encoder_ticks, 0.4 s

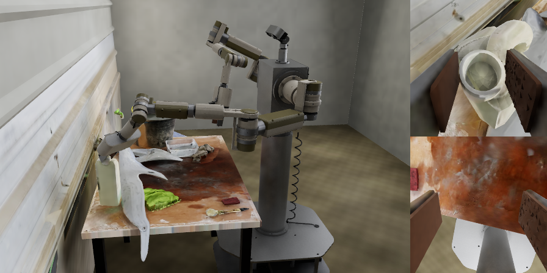R joints 26 98 -95 -78 -77 -88, 327 95 289, 19 17 -97, 21 -97 -13, 59. L joints -3 56 -41 -123 58 48, 806 394 259, 50 -53 -69, -72 -69 1, 34. Camera 565 1775 835, -10 -93 -34, -99 11 0
2341,3162,970,1160,1171,1049,59,2016,2689,1585,643,2710,2594,34

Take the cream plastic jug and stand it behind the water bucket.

2435,3130,989,1204,1217,915,58,1955,2566,1337,669,2731,2507,0
